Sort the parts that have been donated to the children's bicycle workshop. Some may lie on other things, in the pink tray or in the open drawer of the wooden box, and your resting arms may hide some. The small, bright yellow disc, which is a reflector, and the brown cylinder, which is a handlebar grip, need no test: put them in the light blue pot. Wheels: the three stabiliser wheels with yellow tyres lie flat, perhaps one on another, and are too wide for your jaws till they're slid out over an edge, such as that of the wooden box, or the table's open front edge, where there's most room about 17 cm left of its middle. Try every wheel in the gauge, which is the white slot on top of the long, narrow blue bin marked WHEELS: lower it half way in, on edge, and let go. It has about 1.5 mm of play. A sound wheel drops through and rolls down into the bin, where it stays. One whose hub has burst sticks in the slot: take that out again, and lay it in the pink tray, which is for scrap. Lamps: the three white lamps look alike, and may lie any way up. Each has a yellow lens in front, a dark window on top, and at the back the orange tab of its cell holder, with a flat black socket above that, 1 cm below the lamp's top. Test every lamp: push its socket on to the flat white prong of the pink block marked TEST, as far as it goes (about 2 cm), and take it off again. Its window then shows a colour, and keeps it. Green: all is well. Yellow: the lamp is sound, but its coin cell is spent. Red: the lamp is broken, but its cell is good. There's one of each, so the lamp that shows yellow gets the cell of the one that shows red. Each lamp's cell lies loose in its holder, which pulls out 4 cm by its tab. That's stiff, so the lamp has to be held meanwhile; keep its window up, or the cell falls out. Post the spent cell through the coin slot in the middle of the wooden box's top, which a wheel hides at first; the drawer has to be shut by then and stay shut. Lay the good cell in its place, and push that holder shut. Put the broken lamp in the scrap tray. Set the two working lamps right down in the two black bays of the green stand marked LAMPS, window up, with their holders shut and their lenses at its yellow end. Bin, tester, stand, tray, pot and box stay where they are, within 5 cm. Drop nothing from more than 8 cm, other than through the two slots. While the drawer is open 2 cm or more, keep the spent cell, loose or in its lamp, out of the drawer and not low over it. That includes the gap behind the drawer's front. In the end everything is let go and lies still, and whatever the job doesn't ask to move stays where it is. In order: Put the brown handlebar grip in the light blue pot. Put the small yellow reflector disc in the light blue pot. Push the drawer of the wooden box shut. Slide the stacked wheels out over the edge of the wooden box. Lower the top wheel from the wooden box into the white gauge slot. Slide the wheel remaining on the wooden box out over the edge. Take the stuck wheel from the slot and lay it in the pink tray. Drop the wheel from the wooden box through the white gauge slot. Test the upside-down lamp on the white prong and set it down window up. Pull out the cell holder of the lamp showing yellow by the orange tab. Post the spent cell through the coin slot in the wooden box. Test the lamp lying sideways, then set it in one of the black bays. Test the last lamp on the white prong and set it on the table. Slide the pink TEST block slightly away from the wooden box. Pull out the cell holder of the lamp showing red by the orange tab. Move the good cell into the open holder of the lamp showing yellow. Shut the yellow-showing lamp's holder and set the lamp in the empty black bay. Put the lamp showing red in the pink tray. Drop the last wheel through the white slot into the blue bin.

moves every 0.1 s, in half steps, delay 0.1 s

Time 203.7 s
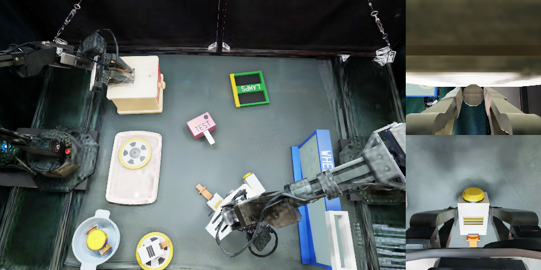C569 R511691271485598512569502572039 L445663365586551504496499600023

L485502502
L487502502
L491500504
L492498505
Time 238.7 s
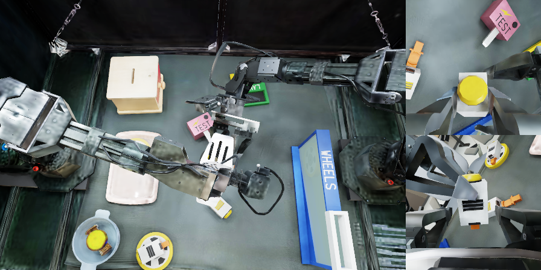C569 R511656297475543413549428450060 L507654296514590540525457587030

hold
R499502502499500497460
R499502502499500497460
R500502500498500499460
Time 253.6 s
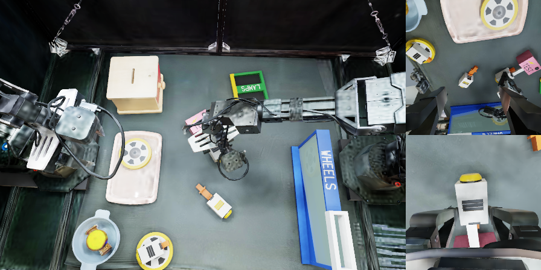C569 R506687317499600497591502542040 L444626294540592493520499598059

R517500473
R519500469
R516496465
R515492464
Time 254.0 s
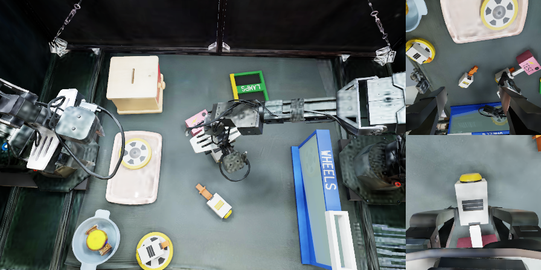C569 R507689316500600498591501541040 L444626294540592493520499598059

R512488465
R509488470
R507488474
R507490474
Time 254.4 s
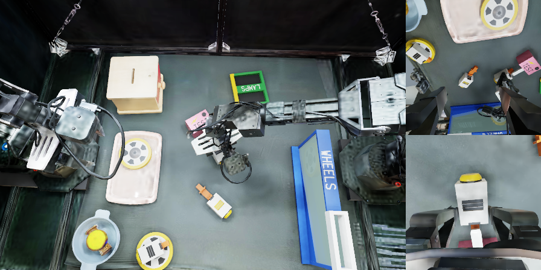C569 R508689315500600498591501541040 L444626294540592493520499598059

R507490474
R507490474
R507490474
R507490474
R506492478
R506492483
R505492484
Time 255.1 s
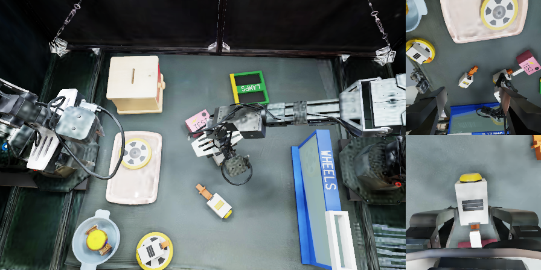C569 R508689314500600498591501541040 L444626294540592493520499598059

R505492484
R505492484
R505492484
R505492484
R504494486
R504498490
R502500497
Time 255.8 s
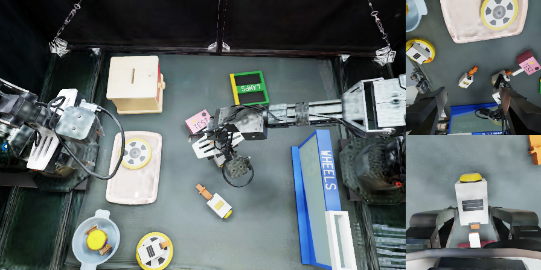C569 R509688313500600497591501542040 L444626294540592493520499598059

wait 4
R498498503500498500490
R499498509500496500490
R500498512500494500490
R500498516500494500490
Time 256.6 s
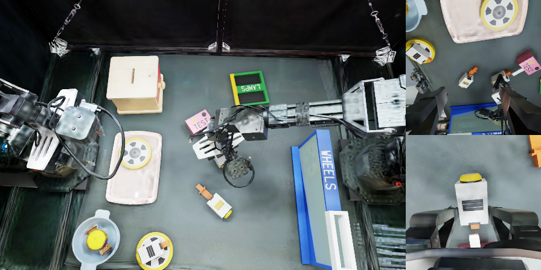C569 R509688312500600497590501543040 L444626294540592493520499598059

R497498520502494501490
R495498523
R495498520
R491498518
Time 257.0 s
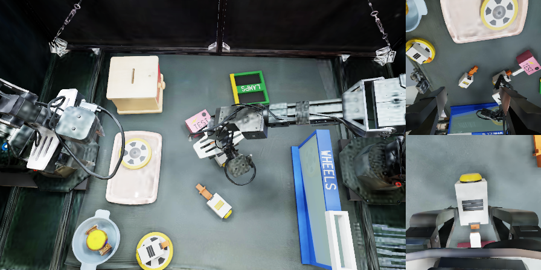C569 R509688313501600497589501545040 L444626294540592493520499598059

R490498520
R489500519
R487500520
R490504520
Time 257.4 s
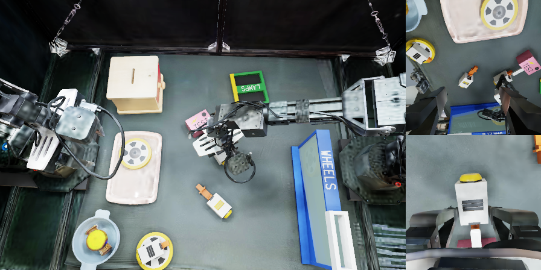C569 R509687315500600497589501546040 L444626294540592493520499598059

R492506516
R496508514
R495510511
R495510511
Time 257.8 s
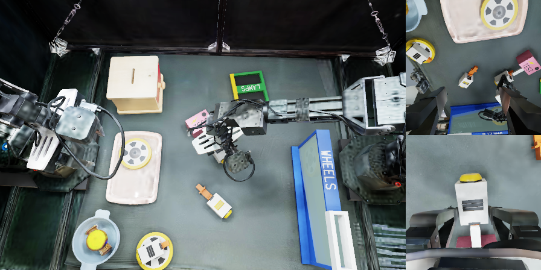C569 R508686315500600497589502546040 L444626294540592493520499598059

R495510511
R495510511
R495510511
R496510510
R499506506
R500504504
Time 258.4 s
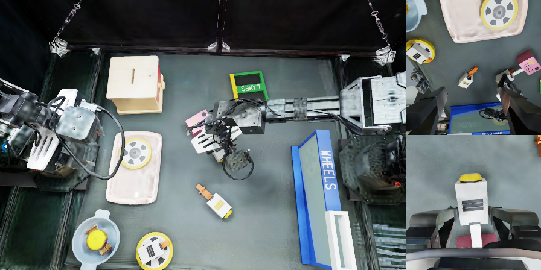C569 R508687317500600498589501546040 L444626294540592493520499598059

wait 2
R497502501
R496502502
R497502505
R496502507
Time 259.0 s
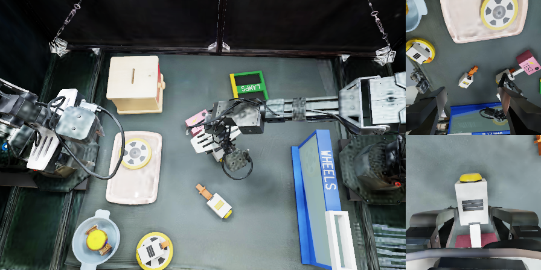C569 R507687317500600498589501546040 L444626294540592493520499598059

R498502508
R496502510
R495502509
R496502510
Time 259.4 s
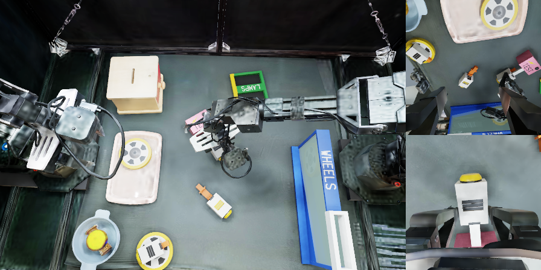C569 R507687318500600498589501546040 L444626294540592493520499598059

R496502510
R495502511
R494504513
R493502515
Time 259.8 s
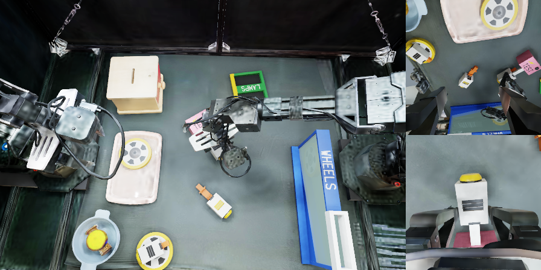C569 R506687318501600498589501546040 L444626294540592493520499598059

R494504513
R498504508
R499504506
R499502506
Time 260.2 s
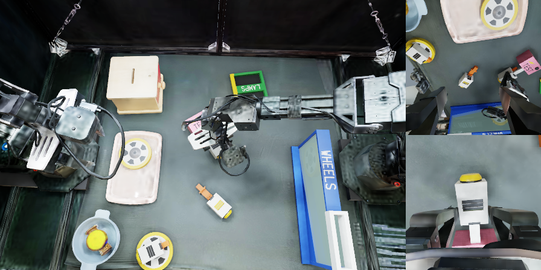C569 R505687319500600498589501546040 L444626294540592493520499598059

R499504506
R499504506
R499504506
R499504506
R499504506
R500502507
R502500508
R499498509
R497498512
R496500514
R496498514
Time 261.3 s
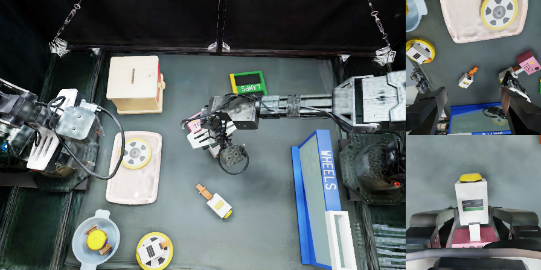C569 R505687320500600498589501546040 L444626294540592493520499598059

R498500511
R500500507
R501498505
R502500504
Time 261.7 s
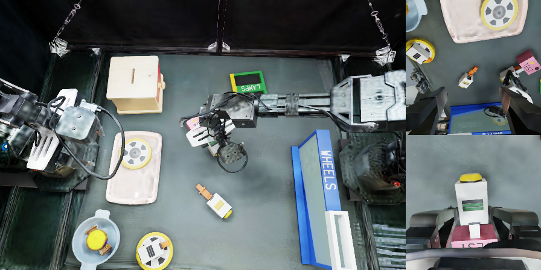C569 R504687321500600498589501546040 L444626294540592493520499598059

R502500504
R502500504
R502500504
R502500504
R502500504
R502500504
R502500504
R502500504
R502500504
R502500504
R502500504
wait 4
R498498503
R496498507
R494498510
R492498514
R492498509
R493498507
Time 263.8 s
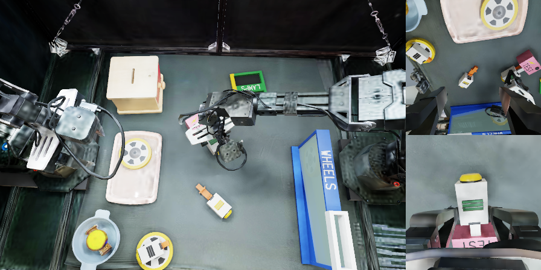C569 R504687323500600497589501546040 L444626294540592493520499598059

R494498506
R497498505
R494498506
R494498506
R494498506
R494498506
R494498506
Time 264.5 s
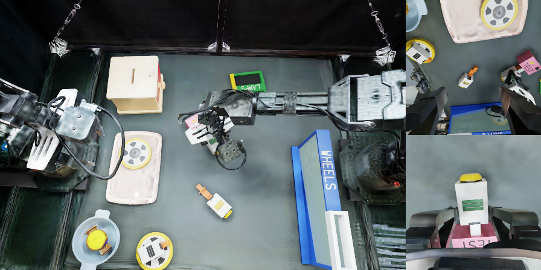C569 R504687323501600497589501546040 L444626294540592493520499598059

R497498505
R497496505
R497498501
R497498501
R497498501
R497498501
R497498501
R497498501
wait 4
R502498497
R504498493
R506498490
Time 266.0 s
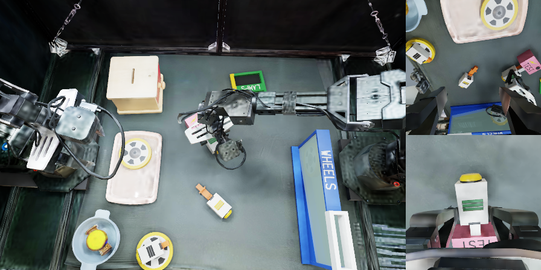C569 R503687323500600498589501546040 L444626294540592493520499598059

R511498486
R515498479
R520498470
R528498454
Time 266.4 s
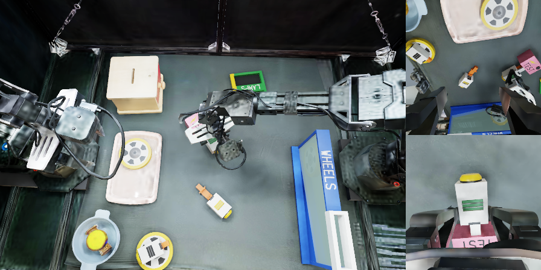C569 R503687323499600498589502545040 L444626294540592493520499598059

R535500442
R531498446498496496490
R529498449498496496490
R526496450497496498490
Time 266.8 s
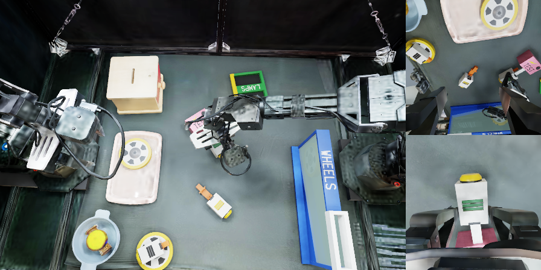C569 R507687320499600499590502544040 L444626294540592493520499598059

R524496449497496498490
R519494453
R518494455
R516492458
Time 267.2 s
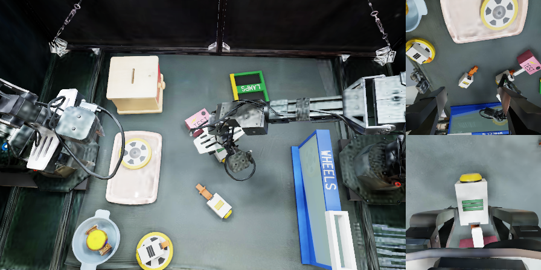C569 R509688316499600499589501545040 L444626294540592493520499598059

R517494457
R517492457
R515492460
R512494465
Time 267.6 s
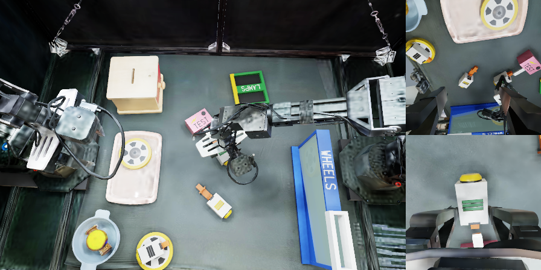C569 R511688314499600499589501545040 L444626294540592493520499598059

R510494469
R509494470
R509492470
R509492470
R509492470
R509492470
R509492470
R508496475
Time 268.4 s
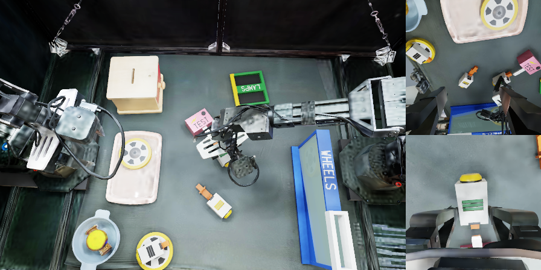C569 R511687312499600498589502545040 L444626294540592493520499598059

R506500487
R505500496
hold
hold
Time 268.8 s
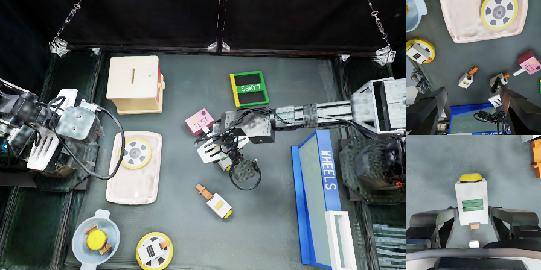C569 R512687310500600497589502546040 L444626294540592493520499598059

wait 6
R500478500 L507512485498494503500
R500456500 L513524471499490506500
R500444512499508502490 L518538452498486511500
R496444521500516504490 L521548443499484513500
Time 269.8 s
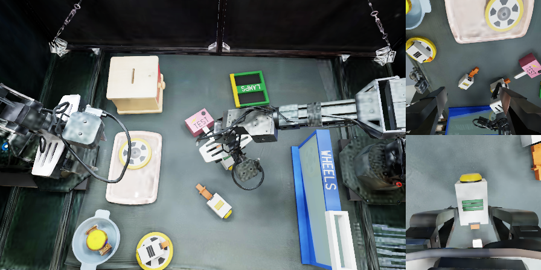C569 R514683310501600497589500545040 L445629291538592494515500599059

R496450526500518507490 L521546447499484513500
R499466537500524507490 L522546448502482513500
R504482540499526506490 L523546446499480513500
R506492544499530506490 L525548440499480513500
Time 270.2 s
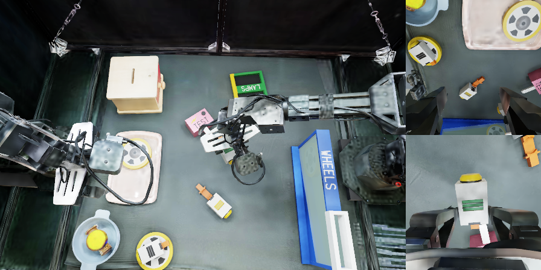C569 R514676313498600497594503535040 L449637281530595497503502600059

R507500530500520504490 L520526460499488506500
R507500530501520503490 L520524460499488506500
R508500533498524503490 L525530452499484509500
R511500540498530503490 L528540440498480511500
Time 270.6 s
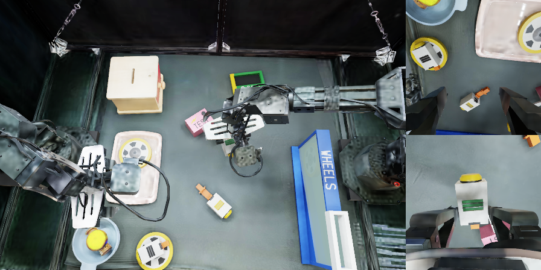C569 R516675318495600497598505521040 L452645273523597499493502600059

R508502533500520504490 L517524457499488506500
R507502530500520504490 L519522458499488506500
R511502532498524503490 L522528448498484508500
R511500540498530503490 L526538438495480511500
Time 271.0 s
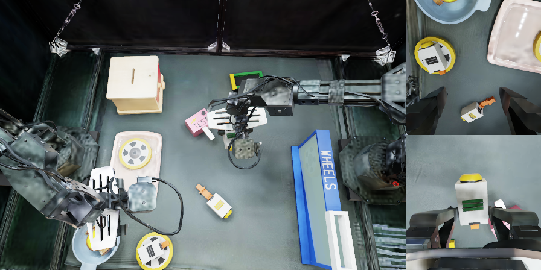C569 R518675324493600497599508507040 L455652264516599502483501598059

R509500531500520504490 L516522458496488507500
R507502530500520504490 L519520458497486505500
R510502534500526504490 L522526448498482508500
R510502541500530504490 L524536437495480511500
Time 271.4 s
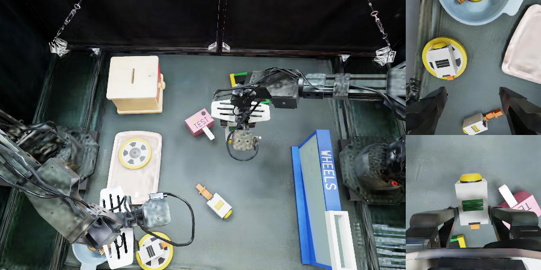C569 R519675329490599497599510493040 L459659256510600502472501596059

R513502548500534504490 L525538436495480511500
R515502552497536505490 L527538437495478511500
R513502543497530505490 L521526447496484507500
R514502546499534506490 L515530464497490505500
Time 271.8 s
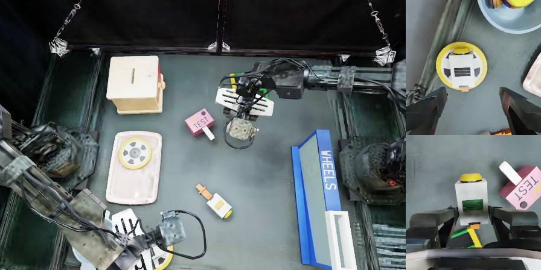C569 R522675336487599498596512473040 L462668246501600502460499592059

R515502552499540506490 L510536476497494501500
R517502560499544506490 L508532486
R520500564499546506490 L502522492
R521502565499546506490 L498508499
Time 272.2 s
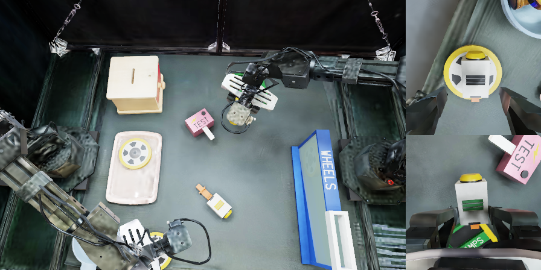C569 R525675344484599501586515451040 L464675241499600501457499590059

R521502562498544508490
R519502561498544508490 L497494501
R520502564499546506490 L497494501
R520502564499546506490 L496492502
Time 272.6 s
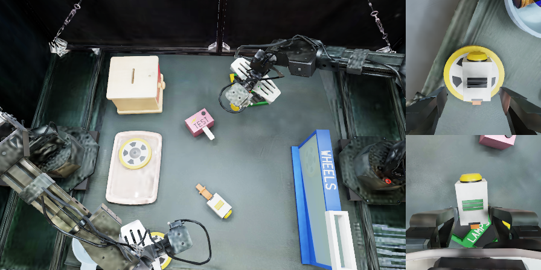C569 R529675354480598504568517429040 L465676241499600501457499590059

R520500564500546507490 L496490502
R520500566500546507490 L496490502
R520504566500544507490 L496490502
R520502566500544507490 L496490502
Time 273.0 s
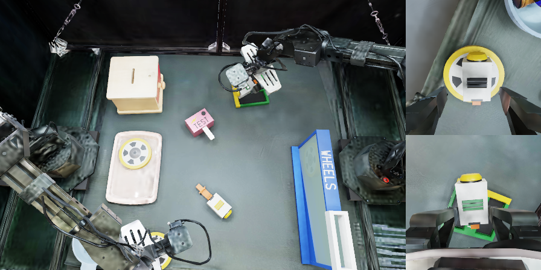C569 R533674364478597509544518412040 L465677241499600501457499590059

R518504567499544506490 L496490502
R519508568499546506490 L497492501
R516512566499542506490 L498490499
R508512552500528504490 L500490500
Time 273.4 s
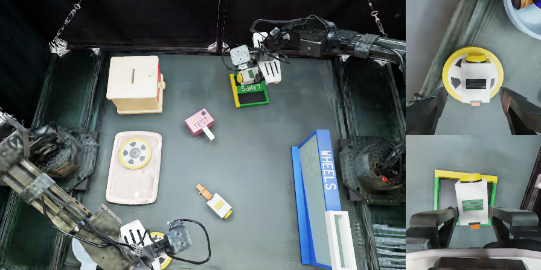C569 R537674374477596514517518403040 L464677241499600501457499590059

R501522536501516503490 L502490501
R496532526502510501490 L502488501
R496538521502508501490 L502490501
R500536519500506500490 L502490501
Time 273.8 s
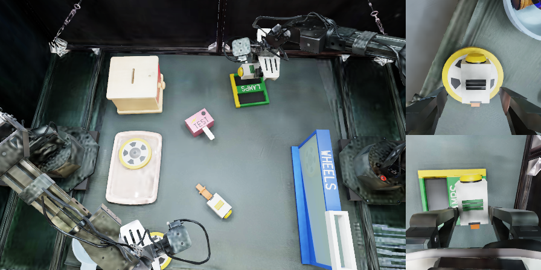C569 R538676378477596516507518402040 L464677241499600501457499590059

R505534515 L502492501
R507532511 L503490499
R505532508 L503490499
R503532507 L503490499
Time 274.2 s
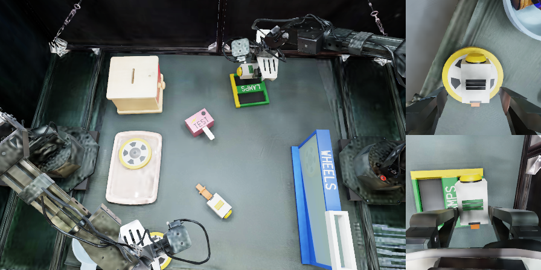C569 R538678380477596517505519402040 L464677241499600501457499590059

R503534507 L503490499
R504534505 L503490499
R504530505 L502492501
R504524505 L503496499
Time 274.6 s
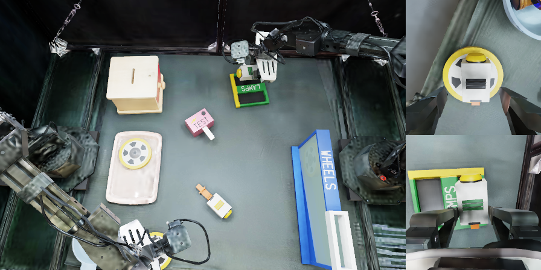C569 R538680380477596517505519402040 L464676241499600501457499590059

R504520505
R503518507
R504518505
R503518507
R504518505
R503518507
R504518505
R503518507
R503518507
R503518507
R503518507
R503518507
R503512507
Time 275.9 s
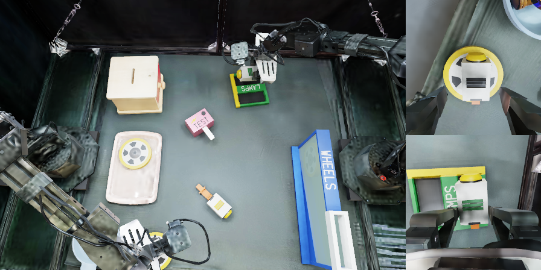C569 R538682380477596517505518402040 L464676241500600501457499590059

R500506504
hold
hold
hold
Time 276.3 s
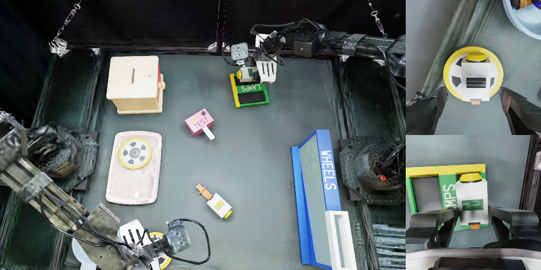C569 R539683380478596516504518402040 L464676241500600501457499590059

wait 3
R495504501502502501490
R492512502
R491512499
R493514496
R497512498
